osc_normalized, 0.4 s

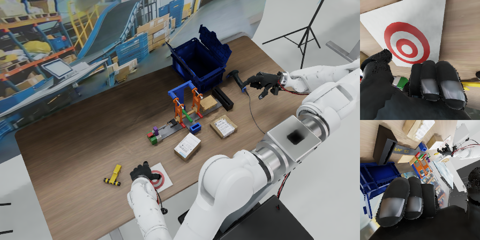R 307 -267 216, -23 93 -29, -96 -26 -8, 73, tips -45 -98 194, -37 -195 194, -19 -128 102, 4 -122 105, 16 -120 95. L 311 324 14, -10 -55 -83, 94 23 -27, 68, tips -39 94 196, -39 182 201, -21 118 118, -1 114 120, 10 115 110. Camera -109 453 1187, 43 -31 -85, -58 -81 0

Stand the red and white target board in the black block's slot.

[0.000, 0.000, 0.000, 0.000, 0.000, 0.000, -0.56, 0.000, 0.000, 0.000, 0.000, 0.000, 0.000, 0.000, 0.000, 0.000, 0.000, 0.000, 0.000, 0.000, 0.000, 0.000, -0.195, 0.016, 0.002, 0.000, 0.000, 0.000, -0.48, 0.000, 0.000, 0.000, 0.000, 0.000, 0.000, 0.000, 0.000, 0.000, 0.000, 0.000, 0.000, 0.000, 0.000, 0.000]
